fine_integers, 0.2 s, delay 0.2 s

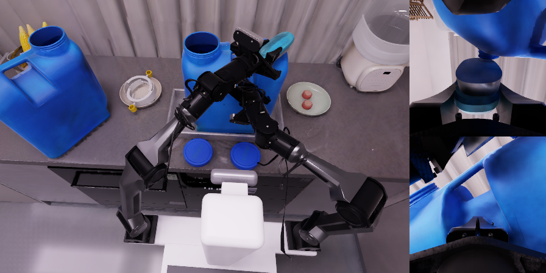R 391 -46 318, 97 24 -8, 17 -84 -51, 0. L 400 -115 430, 69 -72 0, 72 69 -1, 39. Camera -155 43 857, 52 3 -85, 4 -100 -1
39109,-4625,31789,-19721,2865,-16977,0,39965,-11480,42994,6248,14806,-6333,3899

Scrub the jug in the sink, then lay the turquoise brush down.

39405,-4787,30523,-20062,3059,-16883,0,38714,-10321,46012,6174,14570,-6417,0
